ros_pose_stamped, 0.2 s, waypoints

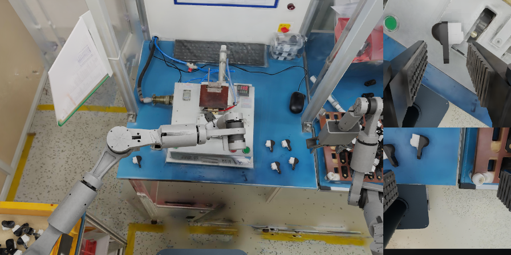R 457 -427 199, 1 -3 -100, -2 -100 3, 81. L 507 -17 254, 33 17 -93, 48 -88 1, 35. Camera 0 17 1302, 45 2 -89, 1 -100 -2
right_pose: {position: {x: 0.4571, y: -0.4267, z: 0.1989}, orientation: {x: 1.000, y: -0.008, z: 0.005, w: 0.013}}
right_gripper: {position: 0.0806}
left_pose: {position: {x: 0.5074, y: -0.0174, z: 0.2543}, orientation: {x: -0.951, y: -0.245, z: -0.182, w: 0.042}}
left_gripper: {position: 0.0354}

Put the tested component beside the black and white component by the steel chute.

right_pose: {position: {x: 0.4581, y: -0.4247, z: 0.1999}, orientation: {x: 1.000, y: -0.009, z: 0.006, w: 0.013}}
left_pose: {position: {x: 0.5060, y: -0.0187, z: 0.2522}, orientation: {x: -0.950, y: -0.249, z: -0.182, w: 0.043}}
left_gripper: {position: 0.0360}
